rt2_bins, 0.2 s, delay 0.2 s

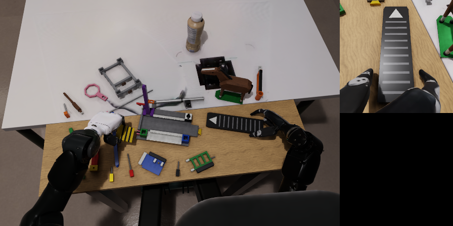R 472 -260 19, 15 63 -76, 97 -24 0, 73, tips 0 73 174, -2 158 178, -14 100 120, -32 100 119, -50 102 118. L 453 201 70, -6 -25 -97, 98 -22 0, 51, tips -2 90 167, -6 153 175, 7 102 116, 26 106 115, 44 111 111. Camera 117 64 872, 44 -3 -90, -8 -100 0

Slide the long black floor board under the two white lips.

0 128 129 127 128 128 128 55 128 128 128 128 128 128 128 128 128 128 128 128 128 128 128 128 128 128 128 128 128 246 128 128 128 128 128 128 128 128 128 128 128 128 128 128 128
